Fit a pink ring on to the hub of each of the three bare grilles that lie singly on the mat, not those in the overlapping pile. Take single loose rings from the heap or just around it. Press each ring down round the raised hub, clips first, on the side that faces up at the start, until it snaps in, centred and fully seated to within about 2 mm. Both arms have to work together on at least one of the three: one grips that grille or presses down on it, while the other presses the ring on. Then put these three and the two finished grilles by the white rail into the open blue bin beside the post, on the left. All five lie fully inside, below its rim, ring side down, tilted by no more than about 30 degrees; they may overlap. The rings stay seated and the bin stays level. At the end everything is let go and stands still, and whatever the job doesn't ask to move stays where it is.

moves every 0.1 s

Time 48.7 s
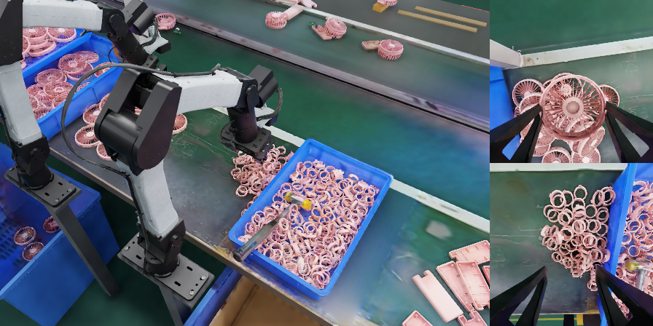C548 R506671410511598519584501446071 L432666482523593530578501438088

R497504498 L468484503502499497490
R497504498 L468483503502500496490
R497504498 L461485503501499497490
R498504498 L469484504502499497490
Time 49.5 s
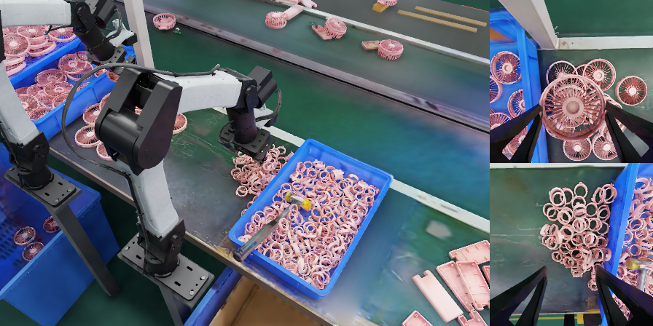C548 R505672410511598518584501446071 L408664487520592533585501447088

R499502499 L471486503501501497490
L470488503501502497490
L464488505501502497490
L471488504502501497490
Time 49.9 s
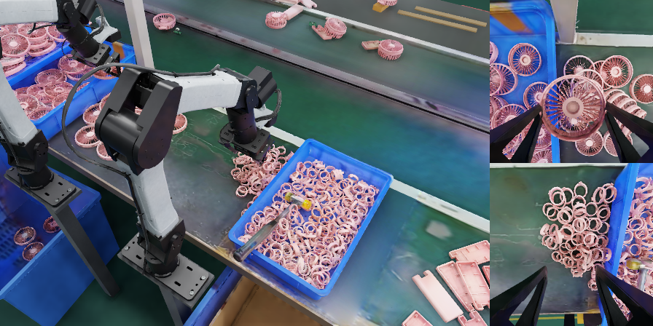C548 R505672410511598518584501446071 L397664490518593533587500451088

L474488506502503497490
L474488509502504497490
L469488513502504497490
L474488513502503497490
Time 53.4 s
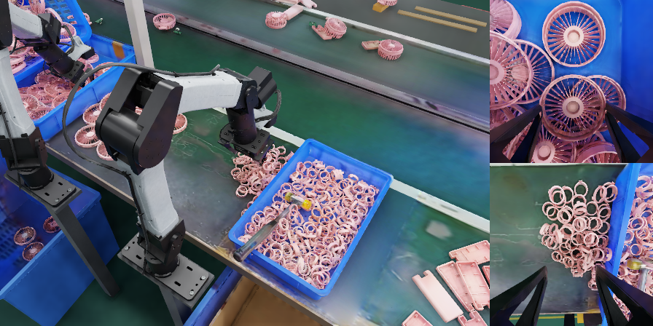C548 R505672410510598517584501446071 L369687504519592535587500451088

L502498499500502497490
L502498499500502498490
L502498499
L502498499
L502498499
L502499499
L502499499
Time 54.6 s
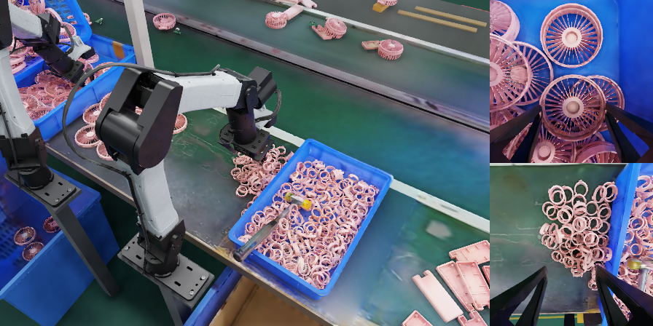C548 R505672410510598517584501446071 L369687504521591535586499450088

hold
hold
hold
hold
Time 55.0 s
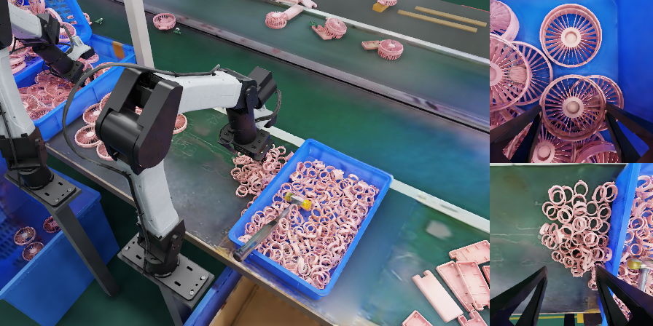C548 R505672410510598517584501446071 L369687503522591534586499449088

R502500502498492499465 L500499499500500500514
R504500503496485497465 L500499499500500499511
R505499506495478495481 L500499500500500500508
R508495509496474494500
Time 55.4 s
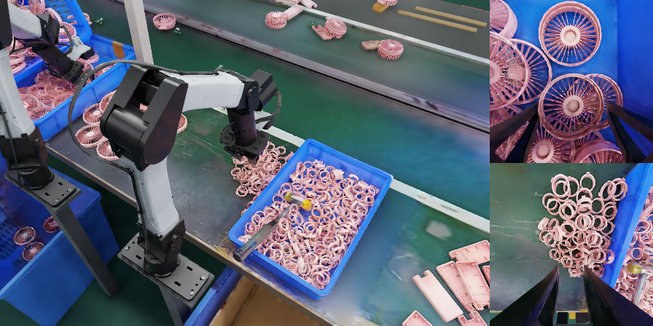C548 R505675409509599513590498456037 L369687503522592534586498449097

R509492511497473493500 L501484502
R510493510497475494500 L500468502
R508494508497478494500 L500459504
R507494508497478495500 L500447505504500500500
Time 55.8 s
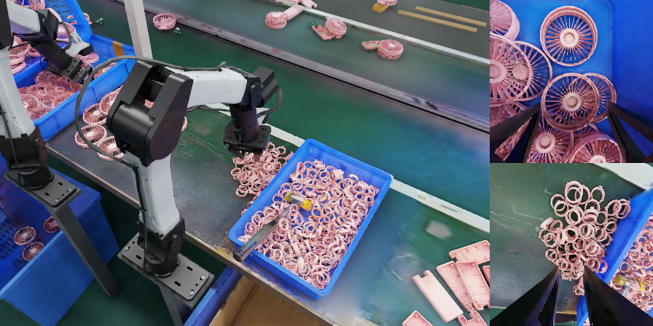C548 R506675411510599511597493476036 L369682503523592531586496449097

R507494508498478495500 L501441504504500501500
R507493509498479495500 L501445501503500500500
R508494508498479495500 L506446500
R508494509498478495500 L511448498
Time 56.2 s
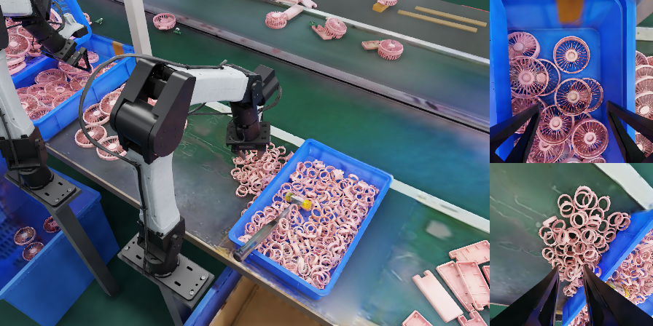C548 R508675412511599510599489495036 L369668505522592533586497449097

R507494509498480495500 L513452498
R508494509497477494500 L511463498
R508494510497475494500 L507476497
R509494510496472494500 L503485496
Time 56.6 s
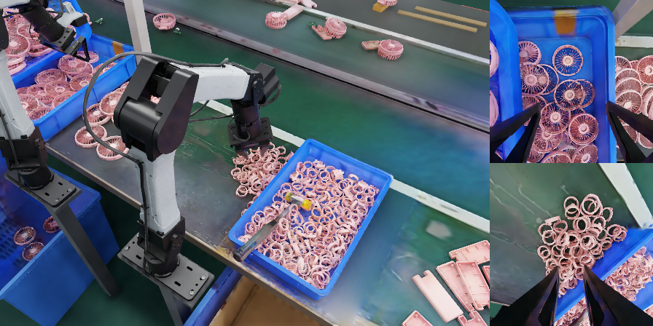C548 R509675413513599509598486513036 L372661504523592532586496448097

R509494511496471494500 L502487499502498501500
R509495511495470494500 L502486502504498501500
R509495511495470493500 L501486503504498501500
R509495510495470493500 L501485503505499501500
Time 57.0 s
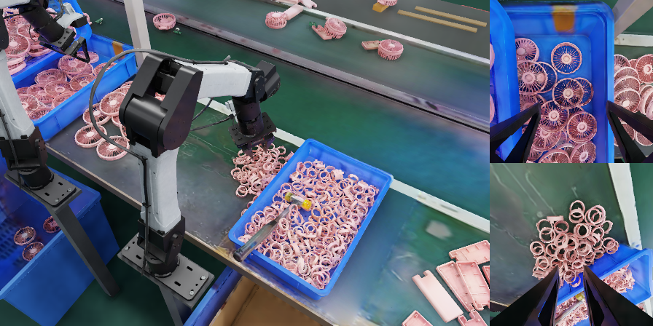C548 R511675415516598507591482538036 L372661503523592530586495449097

R509495510496470494500 L501485503505499502500
R510496511496470494500 L501485504505499502500
R510497512496470494500 L501485504505499501500
R511500513496470493500 L501485504505499501500
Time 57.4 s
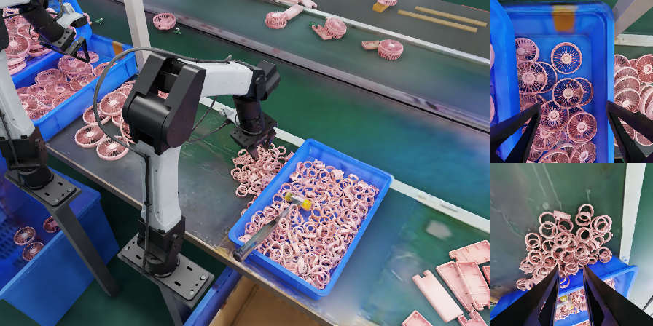C548 R512676417518598506574483565036 L372661503523592530586495449097

R511501513496470493500 L501485504505499502500
R511503512498476494500 L502485503505499502500
R510503511499482495500 L501485504505499501500
R509503510500488496500 L501485504505499501500
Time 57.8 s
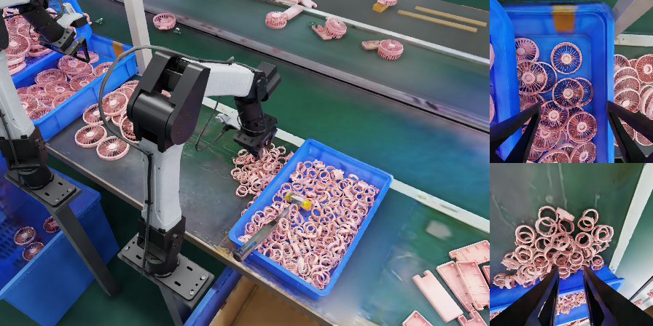C548 R514678419520598506559483579036 L372661503523592530586495449097

R508505507500491497500 L501485504505499502500
R507506506500492498500 L501485504505499502500
R506507505500493499500 L501485504505499501500
R505506503500494499500 L501485504505499501500
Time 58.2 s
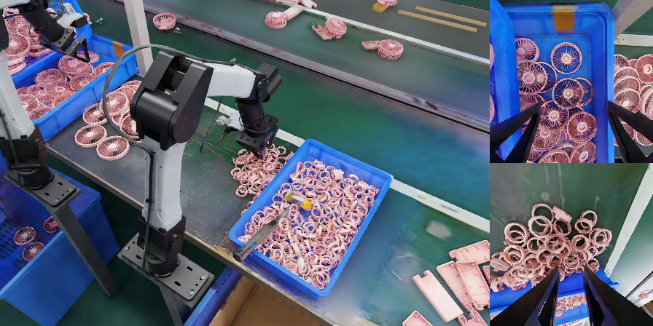C548 R515680420522597508553481583036 L372661503523592530586495449097

R503505501500496499500 L501485504505499502500
R503502500 L501485504505499502500
R502501500 L501485504505499501500
R503500500 L501485504505499501500
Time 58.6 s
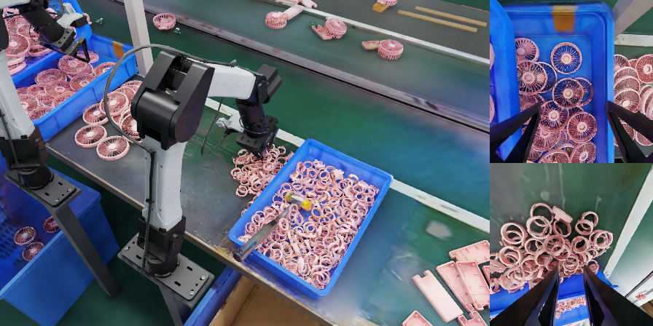C548 R515681421522597508551481584036 L372661503523592530586495449097

R503500500 L501485504505499502500
R502500500 L501485504505499502500
R502500499 L501485504505499501500
R502500499 L501485504505499501500
R502501499 L501485504505499502500
R502501499 L501485504505499502500
R502501499 L501485504505499501500
R502500499 L501485504505499501500
R502500499 L501485504505499502500
L501485504505499502500
L501485504505499501500
L501485504505499501500
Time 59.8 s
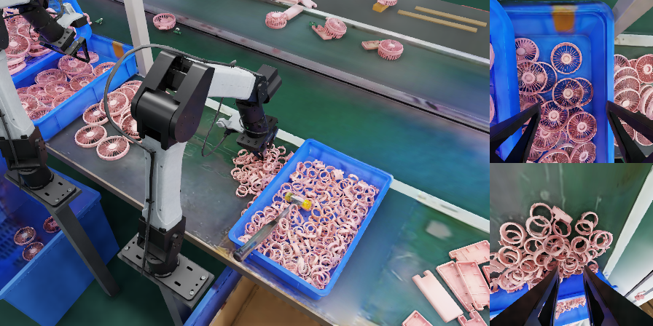C548 R515681421522597508550481584036 L372661503523592530586495449097

L501485504505499502500
L501485504505499502500
L501485504505499501500
L501485504505499501500
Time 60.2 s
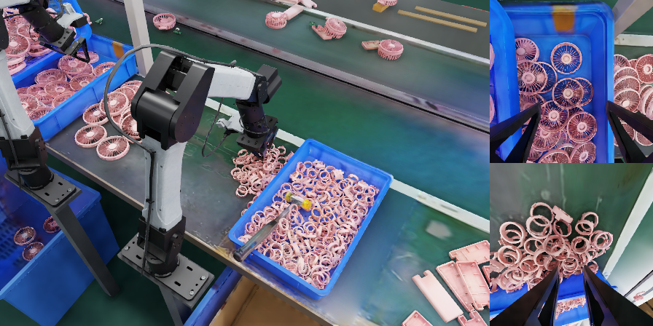C548 R516681421523597508550481585036 L372661503523592530586495449097

L501485504505499502500
L501485503505499502500
L501485504505499501500
L501485504505499501500
L501485504505499502500
R502503499499501501500 L501485504505499502500
R504505499 L501485504505499501500
R504506499 L501485504505499501500
R505506499498501501500 L501485504505499502500
R505506500 L501485503505499502500
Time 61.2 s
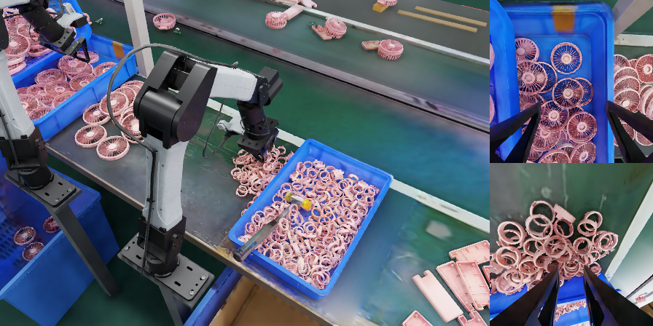C548 R516683420522597507550483585036 L372661503523592530586495449097

R505507500498501501500 L501485504505499501500
R506506501 L501485503505499501500
R506503502 L501485504505499501500
R506500503 L501485504505499502500
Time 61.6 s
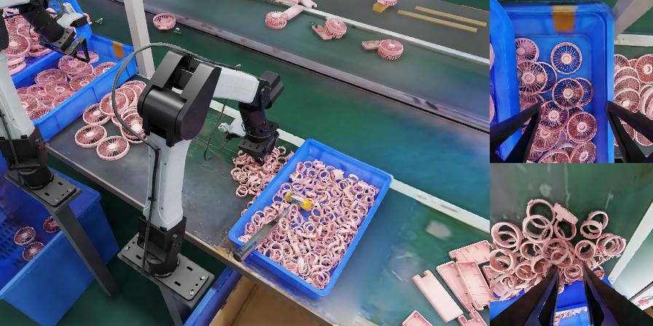C548 R516685420521598505551485585036 L372661503523592530586495449097

R505499503 L501485504505499502500
R505498503 L501485504505499502500
R505498503 L501485504505499501500
R505498503 L501485504505499501500
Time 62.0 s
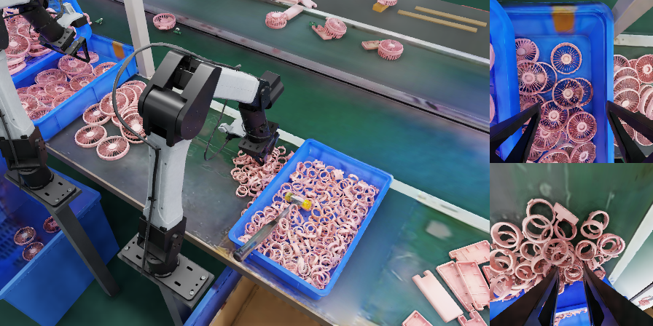C548 R516685420521598505551485585036 L372661503523592531586495449097

R505498503 L501486504505499501500
R504497503 L501487504504499501500
R503497503 L501488504504499501500
R502498502 L501488504504499501500
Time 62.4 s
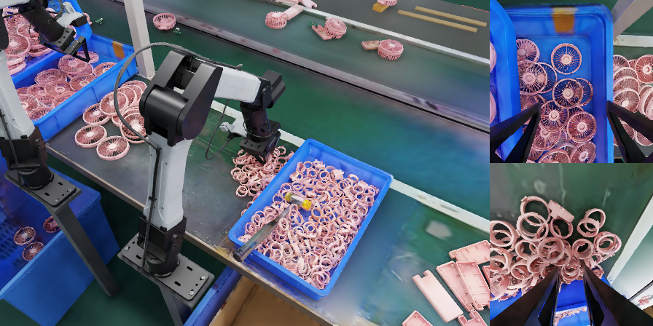C548 R517685421521598505551484585036 L372660503523592531586495449097

L501488504504499501500
L501488503504499501500
L500488503504499501500
L500489503504499502500
L500491504503499501500
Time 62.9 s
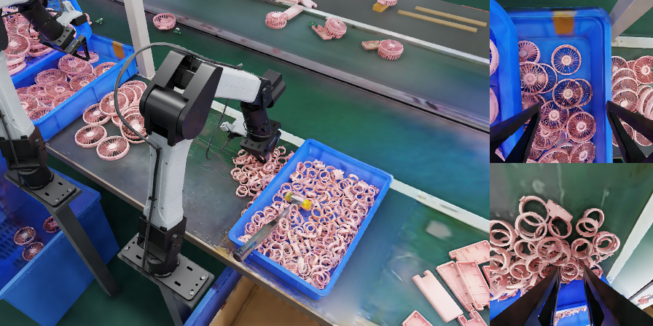C548 R517685421521598506551484585036 L372659503523592532586496449097

L499492504503499501500
L499492504503499501500
L499493503503499501500
L499493503503499501500
L499493503503499501500
L499493503503499501500
L499493503503499501500
L499494503
L499496503
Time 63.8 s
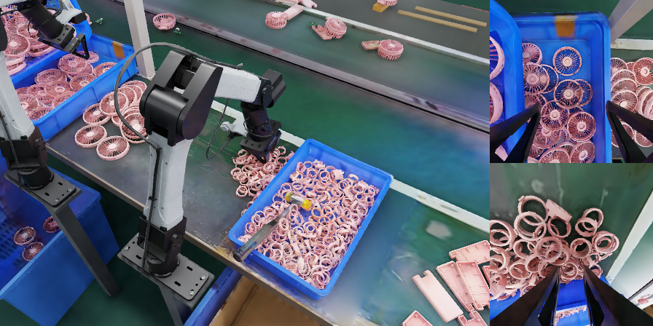C548 R518685421521598506551484585036 L372658504523591534586497450097

L500498502
hold
hold
hold
hold
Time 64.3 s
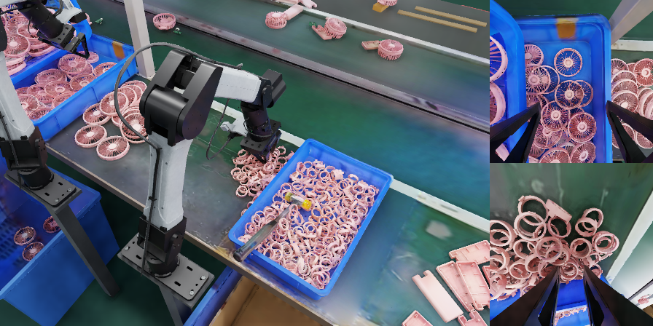C548 R518685421521598506551484585036 L372657504522591535586498450097

R499500499499500501480
R499500499499501501480
R500500500500500501490
R500500500500500500492
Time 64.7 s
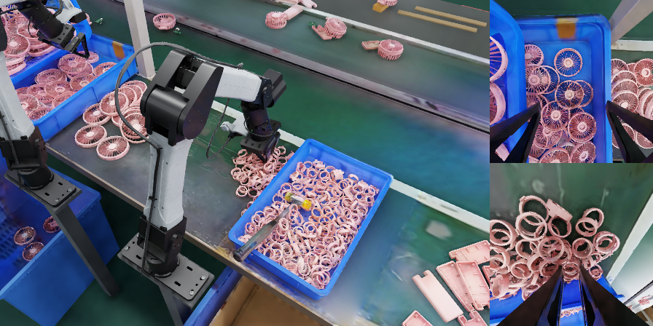C548 R517685421521598505551485585025 L372657504522591535586498450097

R500500500500500500492
R500500500500501500492
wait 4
R500493501502500499490
R501486502504500498490
R502479504506500496490
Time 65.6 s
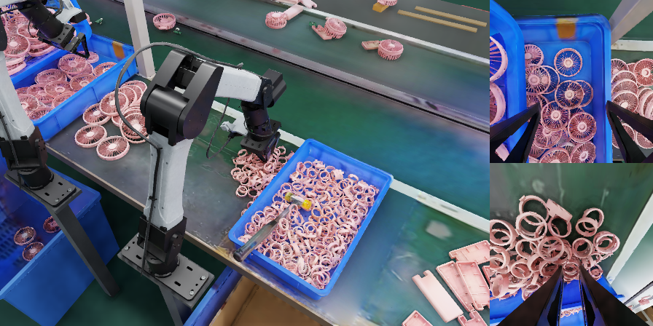C548 R518685421521598505551485585025 L372657504522591535586498450097

R503473505507500495490
R504466505509500494490
R503464505510500494490
R502471504508500495490
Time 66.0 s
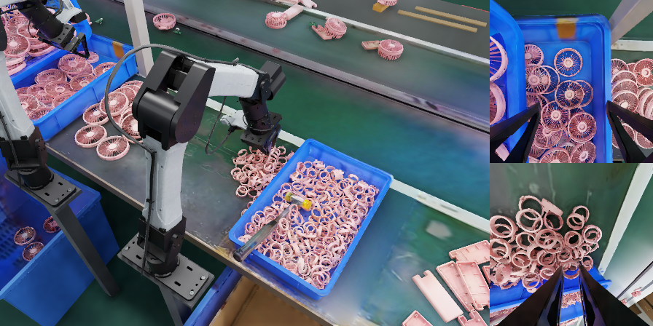C548 R518678422525596511550477583025 L372657504522591535586498450097

R501480502505500496490
R501489501503500498490
R500492500
R500491501
R500491501
R500491501
R500491501503500498490
R501491501503500498490
R500492501503500498490
R500492500
R500493500
R500493500
R500493500
R500493500
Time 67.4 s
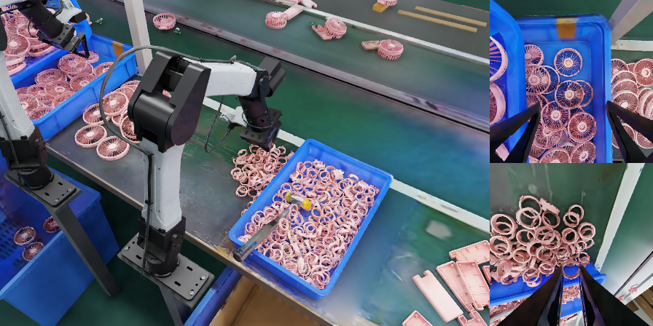C548 R519676423526596513550475583025 L372657504522591535586498450097

R500493500
R500494500
R499498499
R499501499
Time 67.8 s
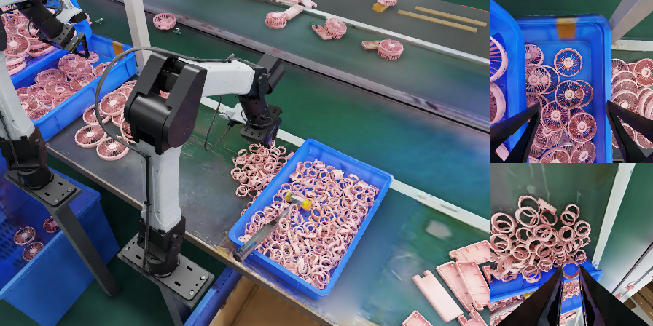C548 R519673423527595515550473582025 L372657504522591535586498450097

R499503499
R499503499
R499503499
R499503499
R499503499
R499503499
R499503499
hold
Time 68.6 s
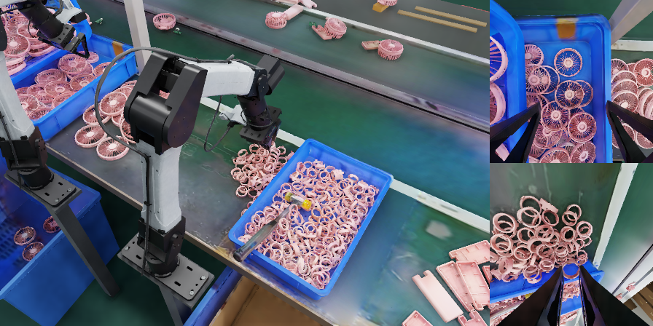C548 R518674422527595515550473583025 L372657504522591535586498450097

hold
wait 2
R485498503500501501490
R471496506500502501490
R459493508500504502490
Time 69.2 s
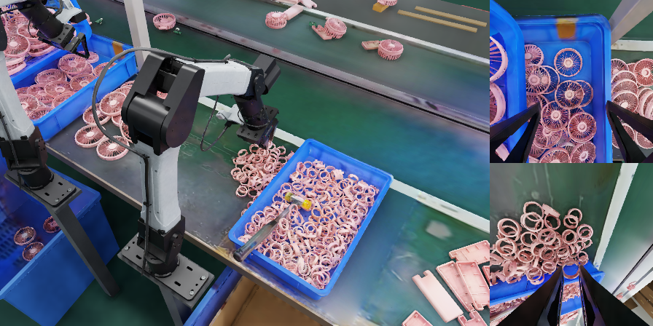C548 R517674423527595515551473582025 L372657504522591535586498450097

R463494508500504502490
R464497505500508503490
R463500503500511505490
R457501503500513505490
